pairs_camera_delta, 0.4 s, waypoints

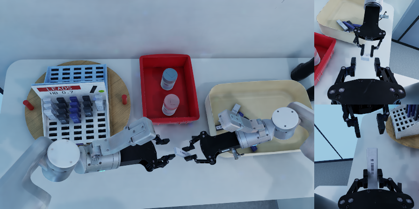R 87 134 723, -93 32 19, -18 -83 53, 19. L 21 113 659, 84 0 55, 31 82 -48, 35. Camera 868, 10 -35 -93

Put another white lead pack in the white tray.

R: position x=-10 y=+1 z=-2 rotation rx=+1.8 ry=-4.3 rz=-2.8 grip=-13 | L: position x=+9 y=+3 z=+3 rotation rx=-0.1 ry=+2.5 rz=+3.6 grip=+1
